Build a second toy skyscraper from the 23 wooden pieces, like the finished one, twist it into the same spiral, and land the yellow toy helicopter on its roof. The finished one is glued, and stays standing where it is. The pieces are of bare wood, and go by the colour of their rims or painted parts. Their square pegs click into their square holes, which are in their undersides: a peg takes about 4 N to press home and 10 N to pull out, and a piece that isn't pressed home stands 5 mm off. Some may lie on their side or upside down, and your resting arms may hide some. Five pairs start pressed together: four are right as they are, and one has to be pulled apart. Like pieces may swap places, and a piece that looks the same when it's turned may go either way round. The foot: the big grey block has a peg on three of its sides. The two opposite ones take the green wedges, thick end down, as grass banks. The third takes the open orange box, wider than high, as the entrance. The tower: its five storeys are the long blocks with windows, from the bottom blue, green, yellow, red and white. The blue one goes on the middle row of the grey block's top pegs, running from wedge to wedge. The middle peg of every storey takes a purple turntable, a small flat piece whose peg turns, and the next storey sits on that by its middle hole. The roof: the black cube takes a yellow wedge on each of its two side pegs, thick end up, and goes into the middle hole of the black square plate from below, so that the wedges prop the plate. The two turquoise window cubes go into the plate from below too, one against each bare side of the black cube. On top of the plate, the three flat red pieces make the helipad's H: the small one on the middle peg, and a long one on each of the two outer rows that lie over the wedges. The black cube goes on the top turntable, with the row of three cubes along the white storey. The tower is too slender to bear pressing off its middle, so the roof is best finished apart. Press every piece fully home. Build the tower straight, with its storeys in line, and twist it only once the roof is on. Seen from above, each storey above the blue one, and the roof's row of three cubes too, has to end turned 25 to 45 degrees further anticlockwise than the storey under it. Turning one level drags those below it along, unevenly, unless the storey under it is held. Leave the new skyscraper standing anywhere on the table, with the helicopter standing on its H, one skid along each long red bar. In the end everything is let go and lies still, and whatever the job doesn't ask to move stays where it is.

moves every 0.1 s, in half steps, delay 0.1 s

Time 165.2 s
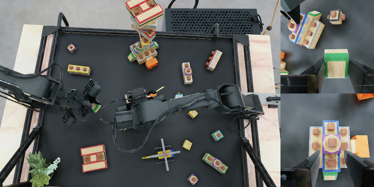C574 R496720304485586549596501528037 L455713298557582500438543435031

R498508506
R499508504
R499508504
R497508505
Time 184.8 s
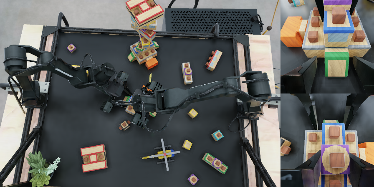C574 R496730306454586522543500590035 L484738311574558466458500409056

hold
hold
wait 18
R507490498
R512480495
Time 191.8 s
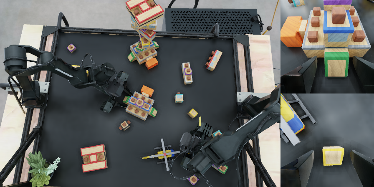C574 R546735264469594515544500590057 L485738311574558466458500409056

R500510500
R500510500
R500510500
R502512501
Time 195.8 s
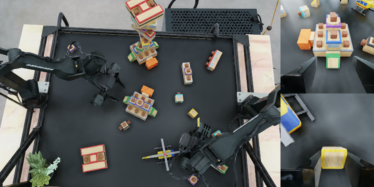C574 R546738264469594516544500590031 L477723314574558466459500409056

hold
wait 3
L496502499504502501500
L487504493512510503500
L473512485521518507500
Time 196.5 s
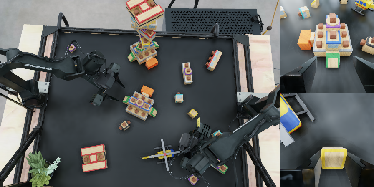C574 R546738264469594516544500590031 L477722314574559466457502410056

L462514478530526510500
L452516477534530511500
L450514479534534511500
L452512479530534510500
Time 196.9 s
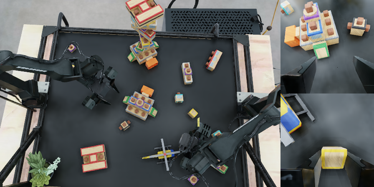C574 R546738264469594516544500590031 L469725310563570466441515421056

L458510485525528508500
L471506491515518504500
L488502497506506502500
hold
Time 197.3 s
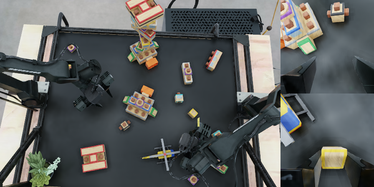C574 R546738264469594516544500590031 L461727307554578467427523435056

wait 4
L502500499502502501500
L507498496508510502500
L516496494514518504500
L523496490520528503500
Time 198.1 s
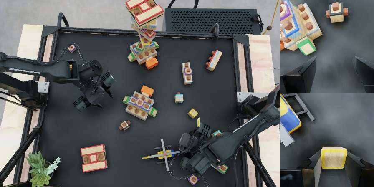C574 R546738264469594516544500590031 L462726306552579468425524439056

L529496485526536505500
L532496479530542506500
L535496478533550509500
L536496472535556509500
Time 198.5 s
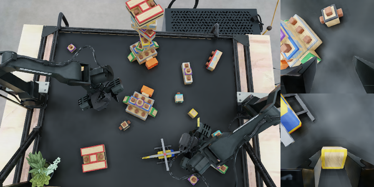C574 R546738264469594516544500590031 L468726303540587470411530466056

L535498468535562509500
L534500463535564509500
L531500461534566511500
L527500460532568510500
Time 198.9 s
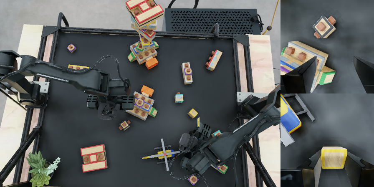C574 R546738264469594516544500590031 L475726297522595478404526514056

L523502459530566512500
L519502459526564511500
L514504462524558510500
L510504470520550509500
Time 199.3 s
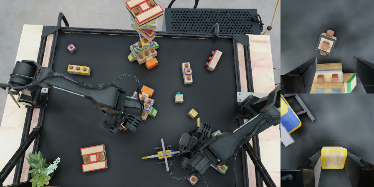C574 R546738264469594516544500590031 L479726289507599490420511559056

L507504473516542508500
L505502481511532507500
L503502488507520504500
L501502496503508503500
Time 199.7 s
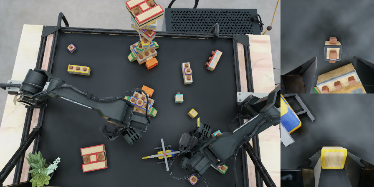C574 R546738264469594516544500590031 L480727284500600499438501579056

hold
hold
hold
hold
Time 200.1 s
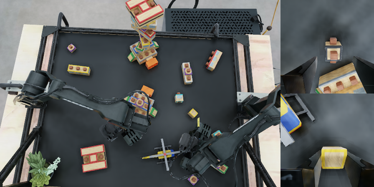C574 R546738264469594516544500590031 L480727284499600500440499580056

hold
L502508501
L502516499
L502514501
L500510500
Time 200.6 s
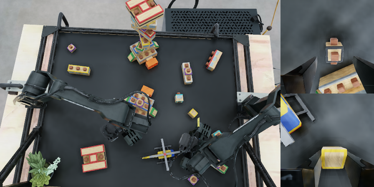C574 R546738264469594516544500590031 L480729283499600500440499580056

L498514499
L500516500
L500514500
L498514499
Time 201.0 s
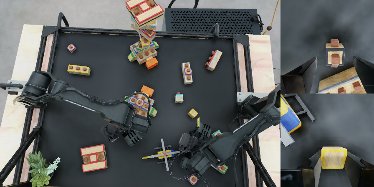C574 R546738264469594516544500590031 L480731283499600500440499580056

L500510500
L500510500
L500510500
L500510500
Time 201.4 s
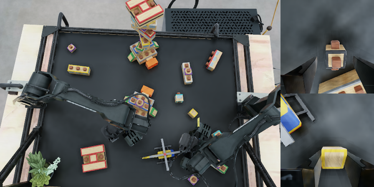C574 R546738264469594516544500590031 L480733283499600500440499580056

L498512499
L498512501
L500512500
L500510500
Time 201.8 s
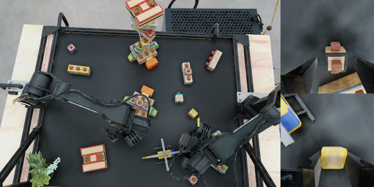C574 R546738264469594516544500590031 L480735284499600500440499580056

L498510499
L498510499
L500506500
hold
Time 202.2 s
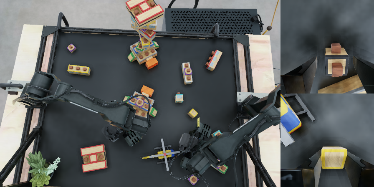C574 R546738264469594516544500590031 L480737284499600500440499580056

hold
hold
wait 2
L499502502500500500460
L500502500498500499460
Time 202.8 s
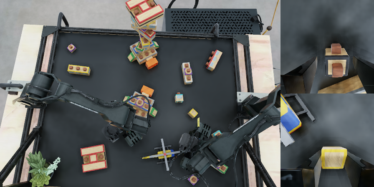C574 R546738264469594516544500590031 L480737284499600500440499580051

L500500500500500500460
L500500500500500500469
L500498500501500498469
L499500502500500500469
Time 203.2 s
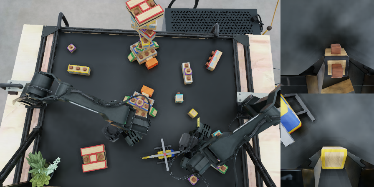C574 R546738264469594516544500590031 L480738284499600500440500580031

hold
hold
hold
hold
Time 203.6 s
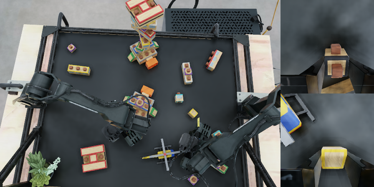C574 R546738264469594516544500590031 L480737284499600500440500580031

hold
L500488500
L500478500
L502470501
L500480500
L500492500
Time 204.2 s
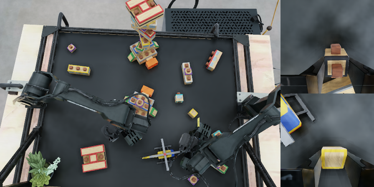C574 R546738264469594516544500590031 L480734284499600500440500580031

hold
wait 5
L505500497501502496490
L521498491501510488490
L537496485502518478490
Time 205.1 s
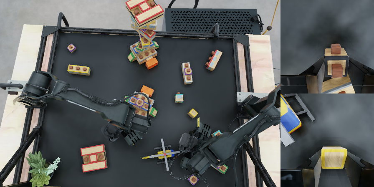C574 R546738264469594516544500590031 L481733283501600499441501581031

L555492479504526468490
L568486470508534461490
L577476464510538453490
L579464459512538447490
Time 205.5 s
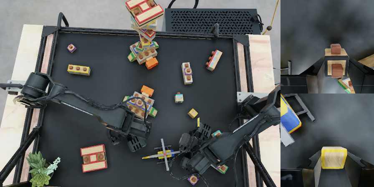C574 R546738264469594516544500590031 L493731278524597500459510591031

L578452456514536446490
L571440457517534444490
L563434455518530447490
L554432460517524451490
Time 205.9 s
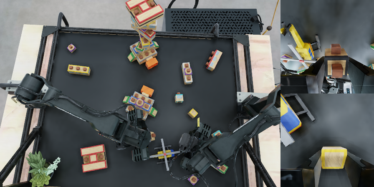C574 R546738264469594516544500590031 L508722270558581498488511599031

L540436465515518456490
L528440470513514464490
L518454478511510472490
L510472486506506483490
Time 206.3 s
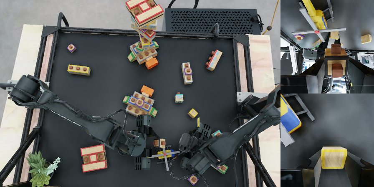C574 R546738264469594516544500590031 L517709263579562496503502600031

L503490495502502494490
hold
hold
hold
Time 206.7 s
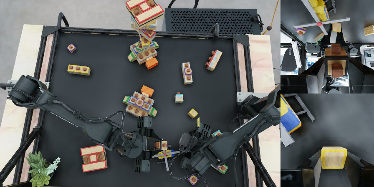C574 R546738264469594516544500590031 L518707261581558496505500600031

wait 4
R500488500
R500476500
R501468498
R500468500
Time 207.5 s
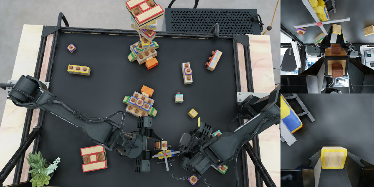C574 R546736264469594516544499590031 L518707261581558496505500600031

R500470500
R500470500
R500480500
R500492500
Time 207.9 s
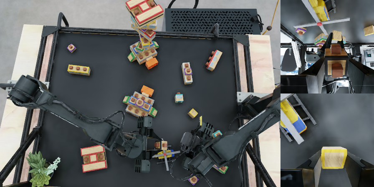C574 R546730264469594516544499590031 L518707261581558496505500600031

hold
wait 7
R494494498499496504490
R477476494500488515490
R455452488503476528490
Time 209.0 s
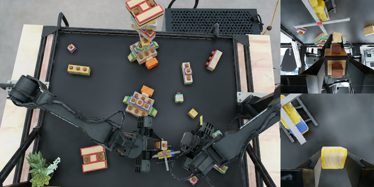C574 R545728263467593515543501590031 L518707261581558496505500600031

R439426486506468541490
R433404487508466550490
R438390490511470552490
R447386499516476552490
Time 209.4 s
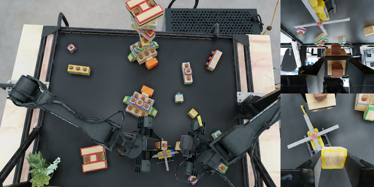C574 R533713261440579508521507598031 L518707261581558496505500600031

R460392504515482545490
R474410506513488537490
R486444505509492521490
R495478503504498509490
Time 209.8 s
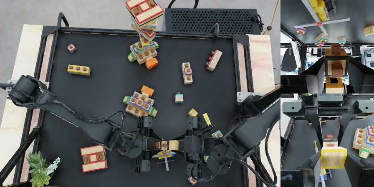C574 R525694261419559505507501600031 L518707261581558496505500600031

R498496499
hold
hold
hold
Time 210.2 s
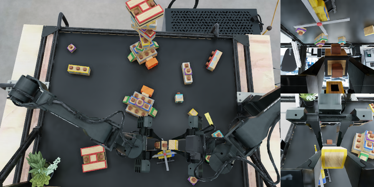C574 R525693261418557505506500600031 L518707261581558496505500600031

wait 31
R498506501
R494508500
R494510500
R494508498
R493506502
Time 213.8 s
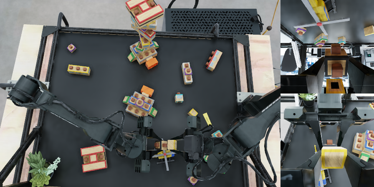C574 R524694261418556505507501600031 L518707261581558496505500600031

R494508500
R492506500
R492506498
R494508500
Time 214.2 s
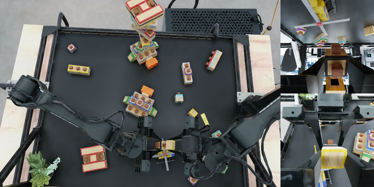C574 R522696261418557505507501600031 L518707261581558496505500600031

R494508500
R494508500
R494506500
R494506500498500501490
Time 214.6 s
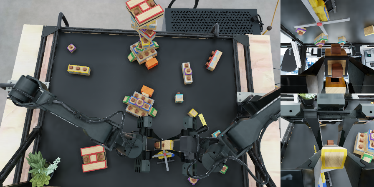C574 R521697261418557505507501600031 L518707261581558496505500600031

R498504499
hold
hold
hold
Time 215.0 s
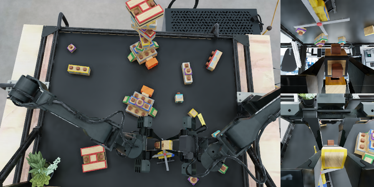C574 R521698261417556504506502600031 L518707261581558496505500600031

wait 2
R498502499
R498504499502500499490
R498504501
R496502499
R496502501
R499504498
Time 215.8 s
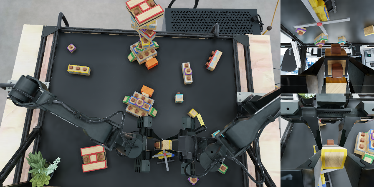C574 R520699261418557505507501600031 L518707261581558496505500600031

R496506499
R496506499
R494508500
R494508498
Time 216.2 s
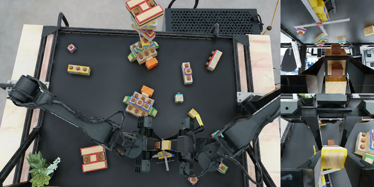C574 R519699261418557505507501600031 L518707261581558496505500600031

R496504501
hold
hold
hold
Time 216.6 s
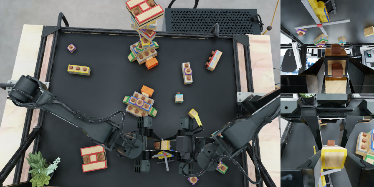C574 R519700261418557505506501600031 L517708261581558496505500600031

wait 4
R498504499
R496506499
R494508498
R494506500
R496506501
